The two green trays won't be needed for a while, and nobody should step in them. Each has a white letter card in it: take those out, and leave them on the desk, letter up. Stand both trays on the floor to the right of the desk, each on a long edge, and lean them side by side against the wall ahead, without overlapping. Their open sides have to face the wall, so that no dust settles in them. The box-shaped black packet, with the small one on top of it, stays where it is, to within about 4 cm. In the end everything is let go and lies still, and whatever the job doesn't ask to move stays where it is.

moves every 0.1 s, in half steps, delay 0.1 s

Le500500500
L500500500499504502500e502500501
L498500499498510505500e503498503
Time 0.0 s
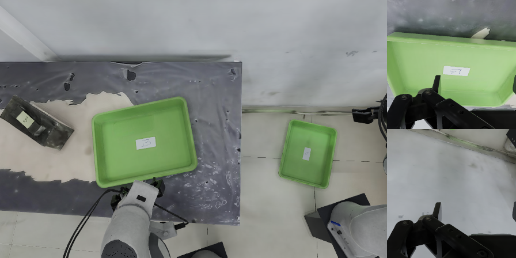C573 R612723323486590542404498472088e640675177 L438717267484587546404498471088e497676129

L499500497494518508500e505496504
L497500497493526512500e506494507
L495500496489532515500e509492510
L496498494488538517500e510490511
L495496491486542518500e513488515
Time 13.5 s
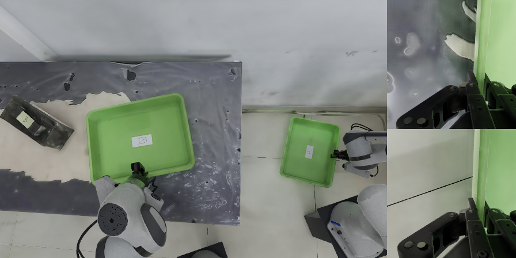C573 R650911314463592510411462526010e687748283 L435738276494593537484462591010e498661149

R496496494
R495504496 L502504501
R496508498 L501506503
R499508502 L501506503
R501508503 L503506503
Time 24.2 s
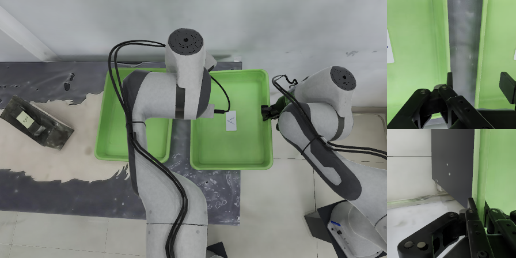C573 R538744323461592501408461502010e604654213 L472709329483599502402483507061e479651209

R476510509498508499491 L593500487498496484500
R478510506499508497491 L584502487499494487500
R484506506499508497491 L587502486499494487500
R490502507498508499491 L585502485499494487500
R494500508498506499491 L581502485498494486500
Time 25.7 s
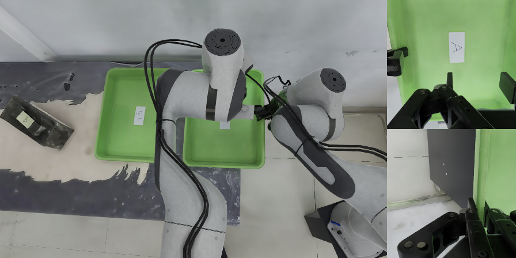C573 R534745324461592502408461506010e604653216 L501710326497600501400497508061e482651208

R504500500 L527504494499494493500
R504500500 L521504496499494493500
R504502500 L517504497500494496500
L514504498500494496500
L514504498500496496500
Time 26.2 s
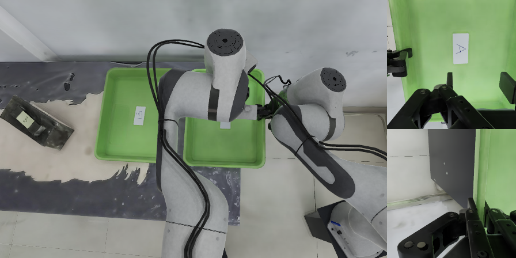C573 R534745324461592503408461506010e604653216 L503710326498600500400498507061e482651208

L514504498500496496500
L512504497
L507504499
hold
L497504501
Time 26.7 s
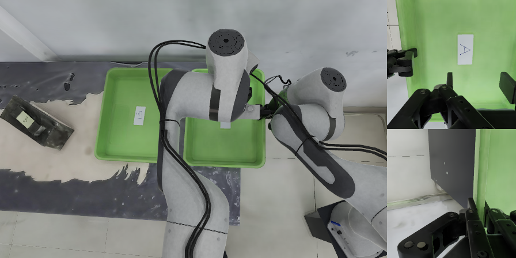C573 R534745324461592503408461506010e604653216 L505710326500600500400500506061e482651208

L497502501
hold
hold
hold
hold
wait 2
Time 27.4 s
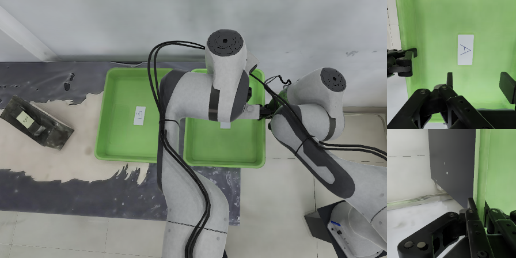C573 R534745324461592503408461506010e604653216 L505711326500600500400500505061e482651208

hold
hold
hold
R502500496498500499540
R502500496498500499540
R501500498500500500540
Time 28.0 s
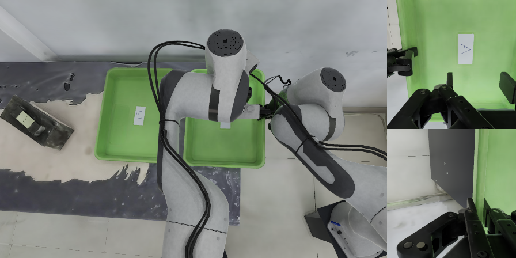C573 R534745324461592502408461506016e604653216 L505711326500600500400500505061e482651208

R500498500500500500540
R500498500500500500532
R500498500500500500523
R500498500500500500514
R500498500500500500506
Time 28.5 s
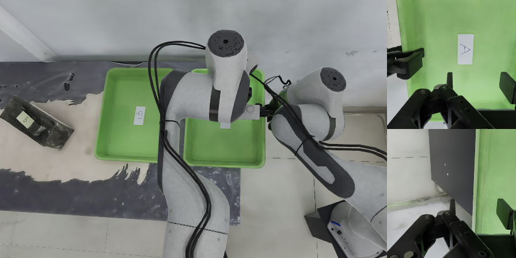C573 R534745324461592502408461506058e604653216 L505711326500600500400500505061e483651208

hold
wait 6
R497500501501500507506
R493502501502500516506
R486502502503500532513 L498512499
R479506502504500545508 L498522499
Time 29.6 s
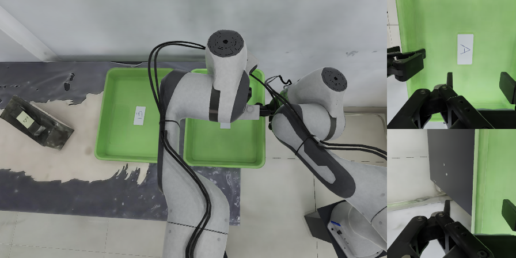C573 R534745324459591502409459506068e604653216 L505711326500600500400500506061e483651208

R477508503505500553513 L498544499
R479512504506502555506 L499560497
R479514504506502555509 L499570497
R480518506506504555500 L500574496
R482520507505504553506 L502574495
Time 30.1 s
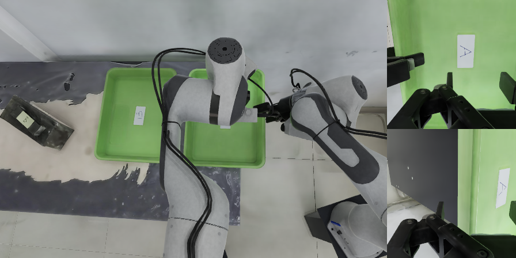C573 R530744323432573503427432504084e608652217 L504720326500600500400500506061e482651208

R484520506503504552500 L502572495
R487520505503502552500 L502572495
R488518503503502554500 L504572495
R489518504500502555500 L503574497
R489520504500502555500 L505574498
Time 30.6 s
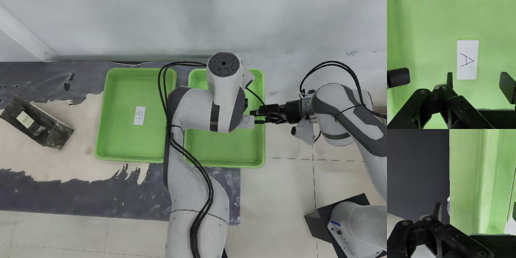C573 R527743324411546505454411502087e612650224 L503733326500600500400500505061e482651208

R489522504500502555500 L506576501
R489522506500504555500 L510576502
R490524507498504554500 L509570504
R491526509498504554500 L510562507
R495528511496506538500 L510550507
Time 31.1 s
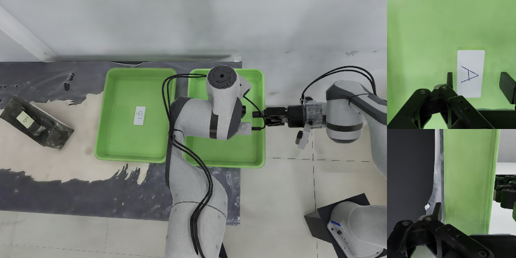C573 R525741323400509503491400499087e615649239 L503747324501600501400501505061e482651209

R498532514497506523500 L512540507
R499528513496506509500 L512526507499500502460
R497520512497506503500 L511516509499500502460
R496516509497506501500 L512506507499500502460e494504515
R496516509 L519510506499500502460
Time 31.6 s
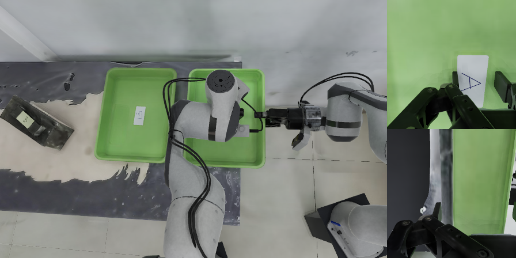C573 R525743324400500504500400499087e616650250 L502751325500600501400500506044e481651210

R498518505 L520506504497500501461e494504515
R497518501 L520508504497500501466
R496516500 L520508504497500501466
R498512499 L520508504497500501466
R498508499 L520508504
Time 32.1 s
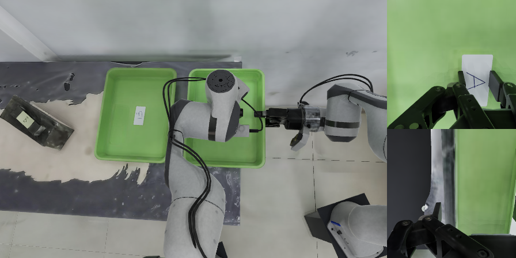C573 R525745324400499506502400501087e616650251 L502750325500600501400500506035e481651210

L518508504
L518508504
L514508504
R501496503501500498460 L511478505
R501496503501500498460 L509448504
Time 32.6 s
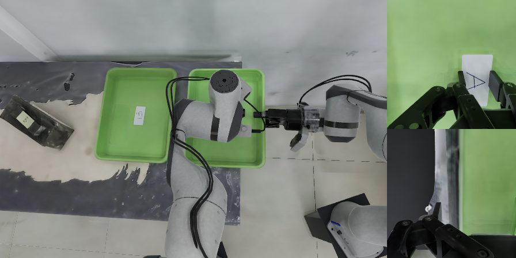C573 R525746324400499507501400501086e616650252 L503750325499600501400499506035e481651210

R500496500500500500460 L507434503
R501496498500498500460 L504412502
R501496498500498500460 L503404497
R500498496500498500460 L501404492
R501500494498498499460 L502424490
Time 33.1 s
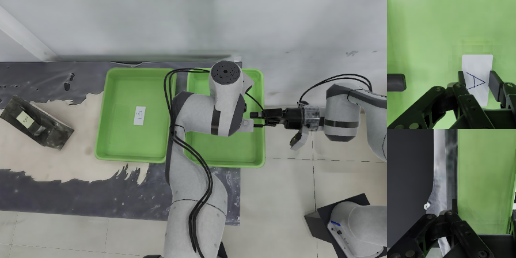C573 R525745325400500507500400500050e616650252 L504740327499600501400499506035e481651210

R501500494498498499460 L501432487
R501500494498498499460 L501442487
R501500494 L499444487
R501500494 L499448487
R501500494 L499452487
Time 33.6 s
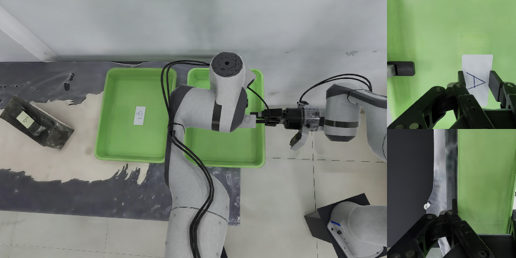C573 R525745325400500507500400500050e616650252 L504732327498600501400498506035e482651209

R501500494 L499456487
R501500494 L498458486
R502500496 L498458486
L498458486
L498464486
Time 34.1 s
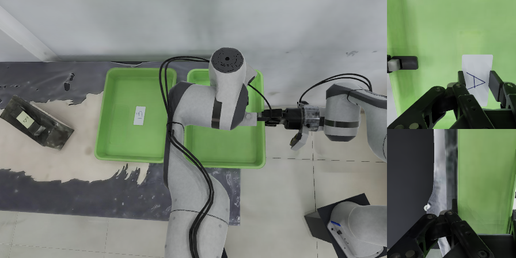C573 R525745325400500506500400500050e616650252 L504728327498600501400498505035e482651209

L498470486
L498476486
L498478486
L497480488
L495486491
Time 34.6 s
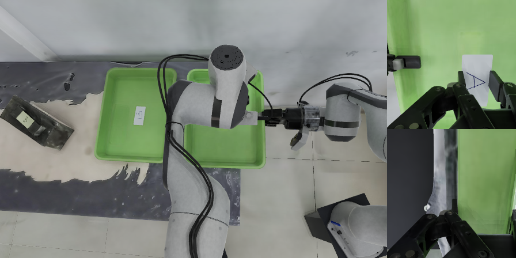C573 R525745325400500506500400501050e616650251 L505725326499600500400499505035e482651208

L495492496
hold
hold
L500504500
L502504501
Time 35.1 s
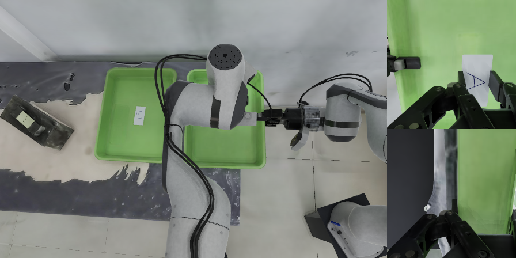C573 R525745324400500506500400501050e616650251 L504723325499600500400499506035e483651207

L502504501
L502504501
L502504501
L502504501
L502504501
L502504501
R509478500501502498490 L495506491
R518458499500504496490 L488506484
R539438500501506492490 L480506471
R556420501505508489490 L470504463
R570408505509510489490 L465500456
R557422503510508491490 L470498463
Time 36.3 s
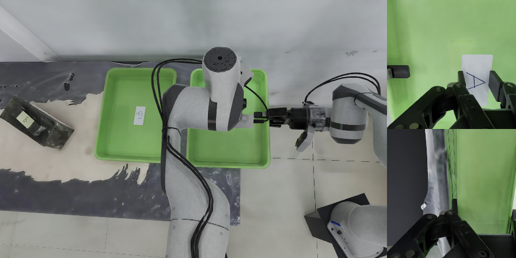C573 R529741324400503508497400505050e616649242 L502725323501600498400502506035e484650205

R564428500510506491490 L470496463505500504490
R571434497510504491490 L469498460505500504490
R584432498510504491490 L467500457505500502490
R567438501511504496490 L471500466505500502490
R570440496511504496490 L470500465505500502490
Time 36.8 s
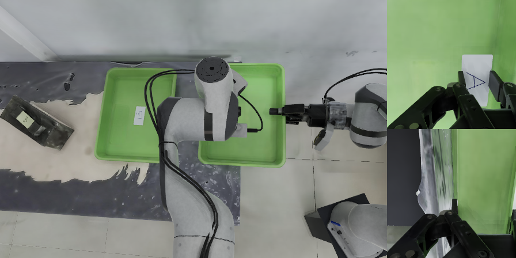C573 R541732324401510511490401504050e615649224 L498725316502600497400502506035e487649199

R575446489509502495490 L470502465507498505490
R587448486507500494490 L467502461507498505490
R569452491508500497490 L474502471507498503490
R573458488504500495490 L472502468507500503490
R576466486501500494490 L471502467507500503490
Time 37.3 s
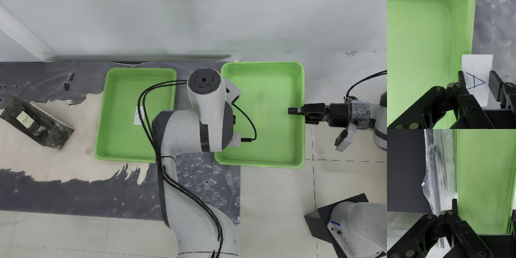C573 R555728322402515512485401504050e614652213 L494726310501600497400501506035e490649192

R587472481497500492490 L468502464507500503490
R570470489 L473502473507500503490
R571480492496502494490 L474502471507500503490
R573490493491502491490 L472502468507500503490
R582500492486502487490 L470502465507500503490
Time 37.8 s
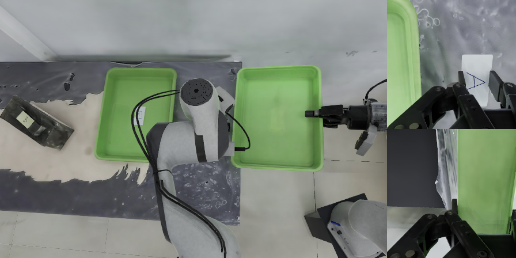C573 R569729318403523512478403511050e613653209 L490726305501600497400501506035e493649187

R586510503480504487490 L465504456507500503490
R586516514474504484490 L463504451507500503490
R568508519479502488490 L468502458507500503490
R564516533477502488490 L468502453505500502490
R563526545473504488490 L467504451505500502490
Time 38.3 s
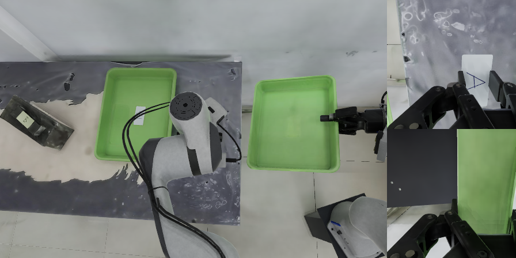C573 R582737315407536510468410529050e611653210 L484727298501600498400501506035e496650180

R552522547478502490490 L475504458
R554534557474504489490 L473504453
R553546563472504485490 L472504448
R544538559477502488490 L478502455
R542546564475502487490 L475502452
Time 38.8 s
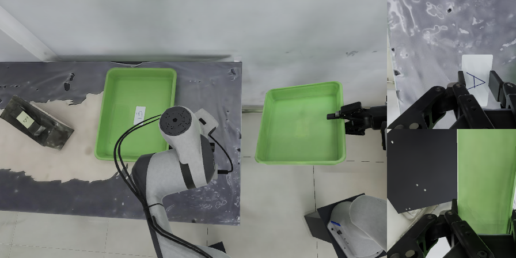C573 R591745318411545506463420548050e614650220 L478728291501600498400501506035e499652174

R541554566472502485490 L474502449
R536548562476502485490 L479502454
R534556565473502486490 L476502450
R534564567473502486490 L475504447
R529558563477502488490 L480504452
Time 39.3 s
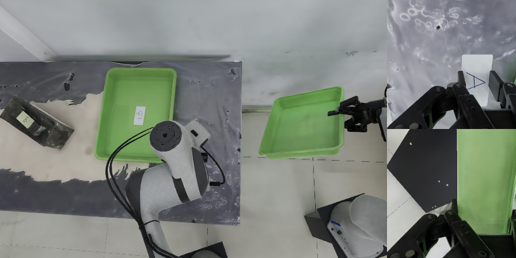C573 R597756323416554500458436564050e619648233 L472729284501600499400501505035e502654168

R529568563476502485490 L478506451
R527574562472502483490 L476508450
R524566559476502485490 L479508454
R525572557477502483490 L477512453
R529578554476504481490 L477516453
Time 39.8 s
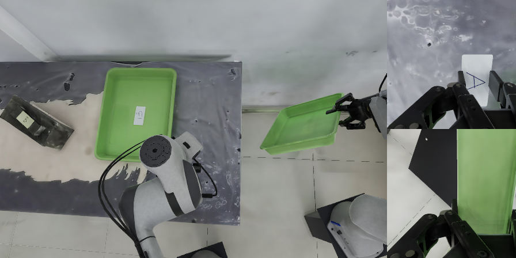C573 R601771328423563491455456578050e625649248 L467731276501600499400501505035e504656162

R527570549479502482490 L479514458
R528574545478502481490 L477520459
R529580543477504479490 L476524461
R525570542480502480490 L476522465502502505490
R529576539480502476490 L475528467504502506490
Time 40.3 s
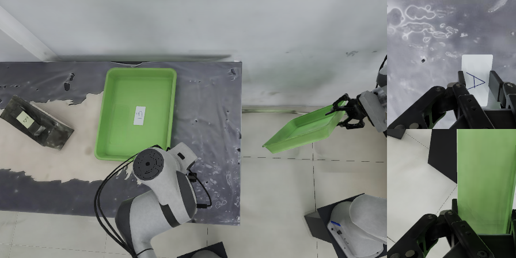C573 R606784330431570483454475585050e630652259 L465734270503600499400503505035e506658159

R531580538479502473490 L472534470503502508490
R528570536484502478490 L474530475505502509490
R529574533484504476490 L471538476505502509490
R536580531484504471490 L470542478505502509490
R535572529487502475490 L473538482505502509490
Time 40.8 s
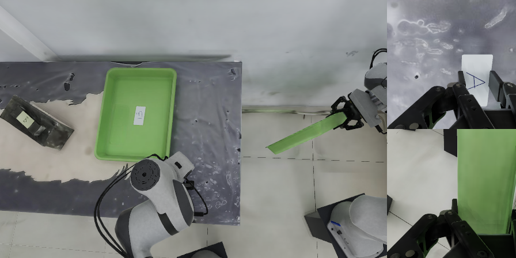C573 R611797330442577475456496590050e634656269 L462740265503600498400503505035e507660156

R541576527486502472490 L474540484505502509490
R545580526487504470490 L477538488505502509490
R543572526489502471490 L480532491503502508490
R546576525491502470490 L483528495503502508490
R550580524490504467490 L486524498503502508490
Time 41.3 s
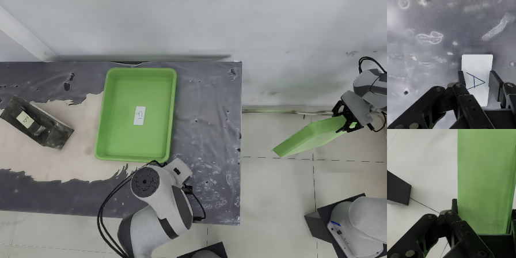C573 R619809329456584468461514591050e635660277 L460747262503600498400503505035e507661155

R548574525491502470490 L487520501506502507490
R553578523494502469490 L488514503506502507490
R557582525495502467490 L489508504504504506490
R558580523495502467490 L491504505504504506490
R561582525497502468490 L491500505504502506520e506504496
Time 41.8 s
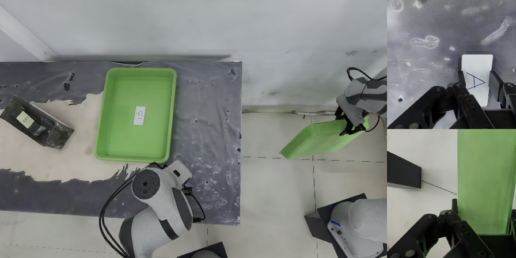C573 R628822328472589464470528591050e635666284 L459750261503600498400503505035e507661155

R565584526499502467490 L491500505504502506520e506506496
R571588527499502467490 L491500505504502506520
R554566526500498476490 L492502503504502506513
R558566532503498477490 L495502502502502505505
R564566537506500476490
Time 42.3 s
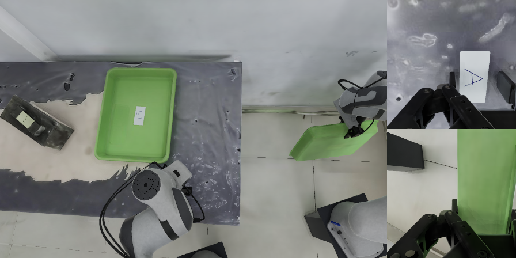C573 R638834328487592463481535592050e634673292 L459750262502600500400502506055e507661155

R577572538508502473490
R563558535507500479490
R566560538508500482490 L496486498
R569562546512500483490 L498474499
R582566552514502482490 L498464499
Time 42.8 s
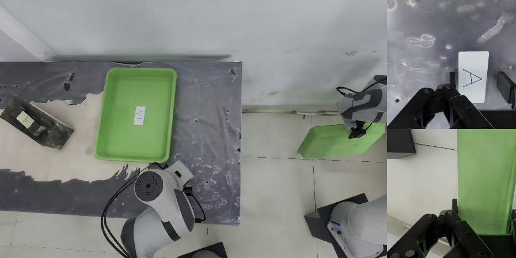C573 R648843330496594466491533594050e633679298 L458750262499600501400499507055e508662154

R568554545510500487490 L500466500
R569556548512500488490 L501446498
R570558555515500491490 L502430495495498496500
R577564563519502491490 L502414495495498496500
R566554553516500494490 L502426495495498496500
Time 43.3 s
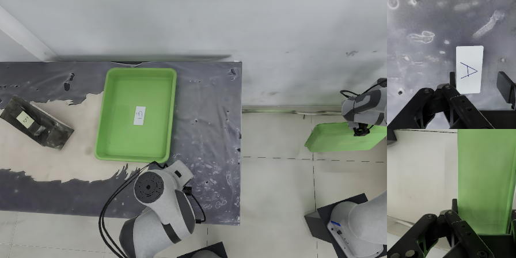C573 R658851335502596473498527596050e635686303 L458744262498600502400497507055e509663152

R567558556514502498490 L502424495495496496500
R567562560516502498490 L503422493494496493500
R572568569520504500490 L501414492494496493500
R557558560517500501490 L501428494494496493500
R556564562518498504490 L501426494493496495500
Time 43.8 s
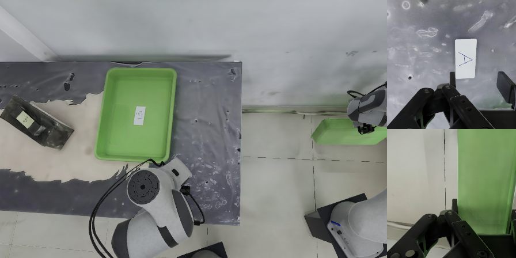C573 R671860343503598482507517598050e642695307 L458730262497600503400497508055e510664151

R555566564517498505490 L501426494493496495500
R555568568519498506490 L501422494493496495500
R551562564517496505490 L500430496493496495500
R537548549514494504490 L500434496492496492500
R523534536510492502490 L500442496492496492500
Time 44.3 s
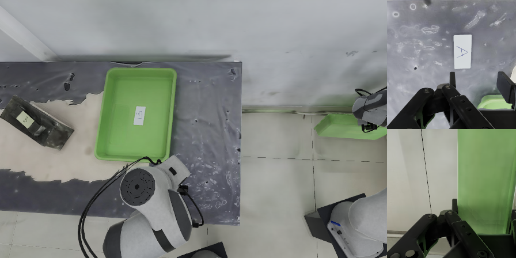C573 R678868349500599489511510599050e650703308 L458720262497600504400496508055e510664151

R513522530506490501490 L500448496492496492500
R508514527506488501490 L499454497492496494500
R506512527506488501490 L498462499492496494500
R507510523504488500490 L496466498492494494500
R508512517504490500490 L496468498492494492500
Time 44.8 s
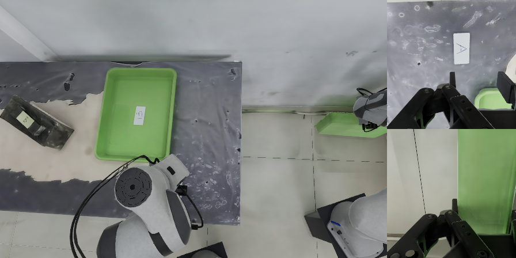C573 R679870351499600492511508599050e652706308 L459713262497600504400496508055e510663152

R507510510502492501490 L497468497492494492500
R505508504 L497468497492494492500
R502504501 L499474497492496492500
L499480497492496494500
R501496498 L499486497492496494500
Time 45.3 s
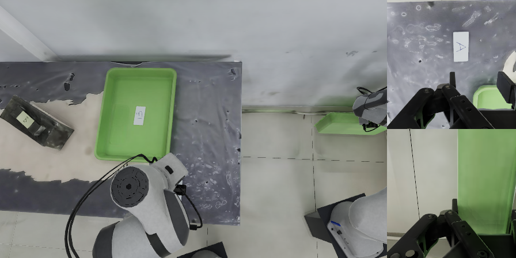C573 R680872353499600493506507600050e652709309 L458709262497600504400497508055e509663153

R501496498 L497488497492496494500
R501496498 L499490497492496492500
R501496498 L499490497492496492500
R501496498 L498490499493496495500
R499496497 L497494501495496496500
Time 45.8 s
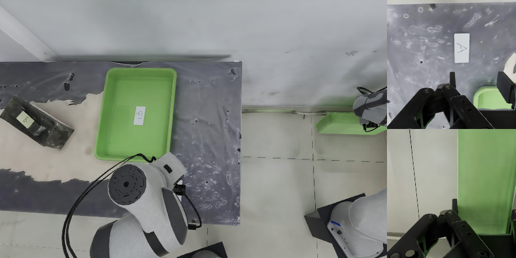C573 R680872353499600493506507600049e652709309 L458708262498600502400498507055e509662154

R498496499 L499496502
R498496499
R498496499
R498496499
R498496499 L502500496
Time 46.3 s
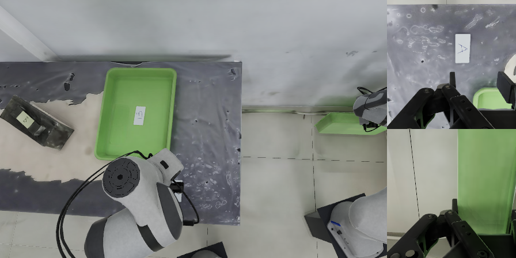C573 R680872353499600493507507600049e652709309 L458707262500600500400500506055e507660156

R498496499
R498496499
R498496499
R498496499 L502502496
R497496497 L502502496
R497498497 L501504498
R497498497 L499506497
R497498497 L499506497
R497498497 L498506499
R497506497496500498490 L500504500
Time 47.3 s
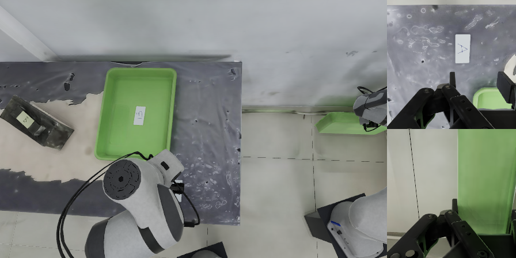C573 R680872353499600493507507600049e652708308 L458707262500600500400500506055e507661155

R498512499494500499490
R499518502494500499490
R504522506492500499490
R507524510495500498490
R510528511495500496490
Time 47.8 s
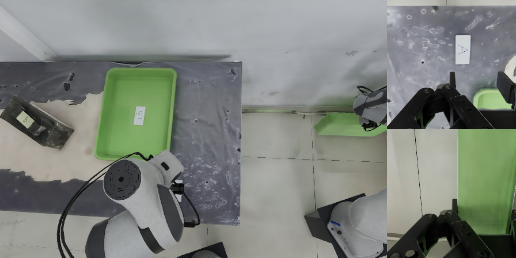C573 R679872352497599490506510599049e652708309 L458707261500600500400500506055e508661155

R510528511496500494490
R511528509496502494490
R512526507498502495514
R514524508498502495510
R514522508498502495510
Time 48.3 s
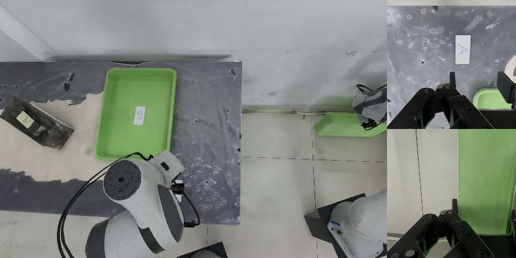C573 R678872352497599488506512599053e651709309 L458707261500600500400500506055e508661155

R512522507
R510522507
R505520504
R503516503
R502508501
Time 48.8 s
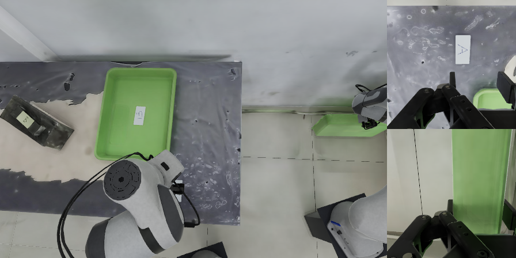C573 R680875353499599487507513599060e650712310 L458707261500600500400500506055e508661155

hold
R502496501
R500494500
R500494509511500500500
R501494518518500499500
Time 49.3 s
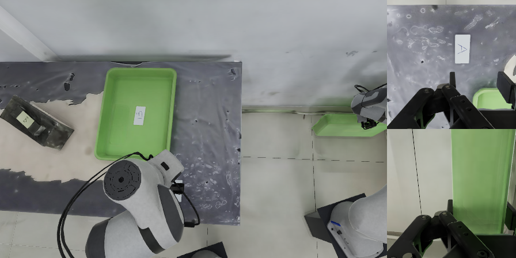C573 R680876354500599488507512599060e651713310 L458707262500600500400500506055e508661155

R499492526526500501507
R495494526530500502507
R494492524530498502507
R496492520532496501500
R496488520532496501500
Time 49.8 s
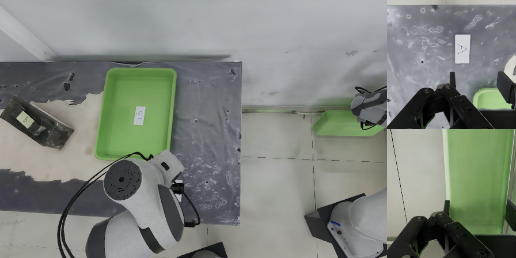C573 R681875360501600501508499600068e653714309 L458707262500600500400500506055e508661155

R494488519532496501500
R494486519530496500500
R494484519530496500500
R493482521531496498500
R493482521531496498500
